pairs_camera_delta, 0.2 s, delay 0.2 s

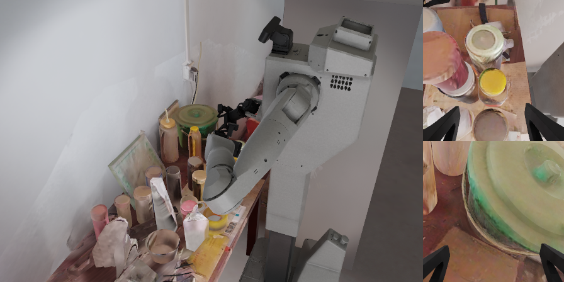R 41 -92 2235, -73 36 58, 3 -83 56, 89. L 90 40 1898, 30 20 93, 91 25 -34, 64. Camera 1373, 0 -83 -56

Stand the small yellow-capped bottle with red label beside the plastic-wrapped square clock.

R: grip=-1 | L: position x=+13 y=+18 z=+36 rotation rx=+0.2 ry=+0.1 rz=+0.0 grip=+1
